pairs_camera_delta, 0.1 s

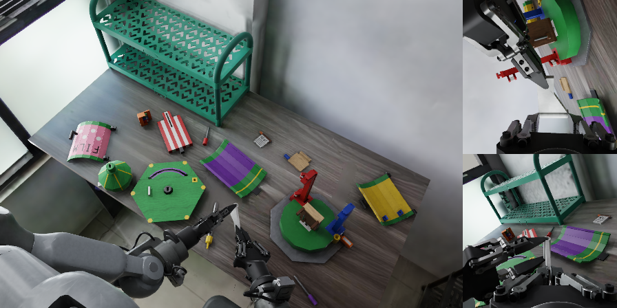R 17 191 971, -31 -59 74, 90 6 43, 6. L -5 147 998, 71 -41 56, -41 40 82, 42. Camera 1073, 0 -52 -86

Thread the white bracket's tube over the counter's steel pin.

R: rotation rx=+0.0 ry=-0.1 rz=+0.0 grip=-6 | L: position x=+0 y=+0 z=+0 rotation rx=+0.0 ry=-0.1 rz=+0.0 grip=+13
